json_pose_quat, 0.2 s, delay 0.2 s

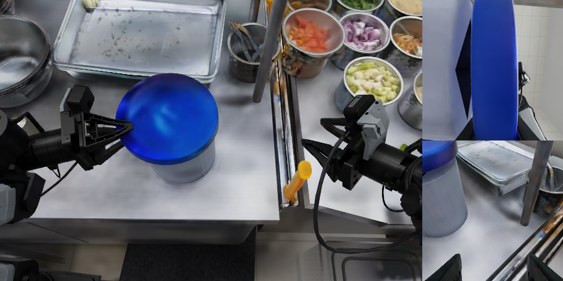R 296 -192 178, 55 73 -40, 80 -60 -1, 51. L 266 131 179, 35 -94 -1, 6 2 100, 24. Camera 44 -37 667, 41 4 -91, 11 -99 0
{"right": {"position": [0.296, -0.192, 0.178], "rotation": [0.247, -0.748, -0.371, -0.491], "gripper": 0.051}, "left": {"position": [0.266, 0.131, 0.179], "rotation": [0.697, 0.693, 0.148, 0.106], "gripper": 0.024}}

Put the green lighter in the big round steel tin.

{"right": {"position": [0.295, -0.251, 0.159], "rotation": [0.160, -0.814, -0.223, -0.513]}, "left": {"position": [0.269, 0.130, 0.198], "rotation": [0.702, 0.692, 0.114, 0.128], "gripper": 0.013}}
